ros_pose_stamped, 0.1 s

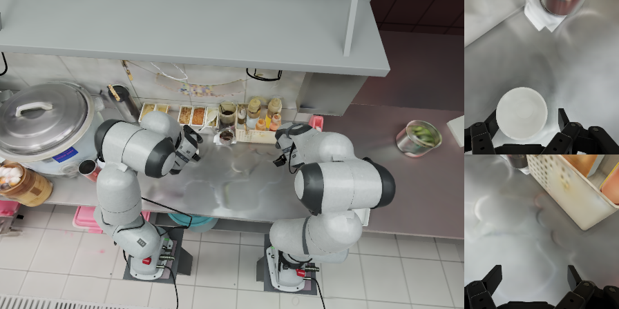R 443 -265 111, 26 33 -91, 79 -61 0, 88. L 467 187 28, 21 -22 -95, -65 -76 3, 78. Camera -151 -48 1221, 47 2 -88, 7 -100 2
right_pose: {position: {x: 0.4434, y: -0.2647, z: 0.1111}, orientation: {x: -0.877, y: -0.429, z: -0.193, w: 0.095}}
right_gripper: {position: 0.0883}
left_pose: {position: {x: 0.4668, y: 0.1872, z: 0.0279}, orientation: {x: 0.928, y: -0.340, z: 0.136, w: 0.066}}
left_gripper: {position: 0.0782}

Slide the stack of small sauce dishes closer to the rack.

right_pose: {position: {x: 0.4350, y: -0.3112, z: 0.1190}, orientation: {x: -0.892, y: -0.397, z: -0.197, w: 0.091}}
right_gripper: {position: 0.0884}
left_pose: {position: {x: 0.4695, y: 0.1927, z: 0.0279}, orientation: {x: 0.929, y: -0.338, z: 0.139, w: 0.051}}
left_gripper: {position: 0.0780}
